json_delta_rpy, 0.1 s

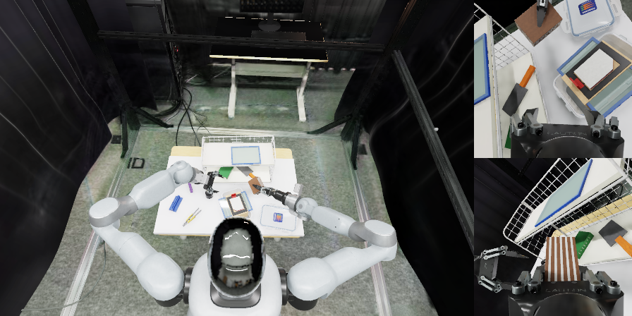R 538 -103 166, 55 78 -32, 36 -56 -75, 44. L 546 83 153, 24 -55 -80, -86 26 -43, 73. Camera -140 5 1406, 57 0 -82, 1 -100 1

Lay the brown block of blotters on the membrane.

{"right": {"position": {"x": 0.4, "y": -0.7, "z": 0.3}, "rotation": {"roll": 0.1, "pitch": 0.1, "yaw": 0.1}, "grip": 0.29}, "left": {"position": {"x": -0.8, "y": -9.8, "z": 4.4}, "rotation": {"roll": -2.9, "pitch": 0.8, "yaw": 1.9}, "grip": 0.78}}
